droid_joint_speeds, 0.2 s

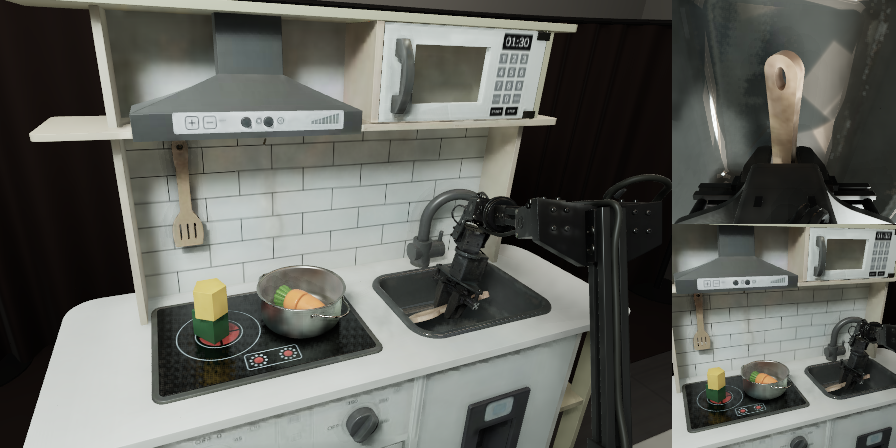R joints -24 27 -9 12 79 61, 355 -124 -18, -1 23 -97, -100 -2 1, 17. Camera -102 289 356, 84 -39 -38, -41 -91 3

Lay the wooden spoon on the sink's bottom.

[0.00, 0.10, 0.10, 0.01, -0.21, -0.06, 0.96]
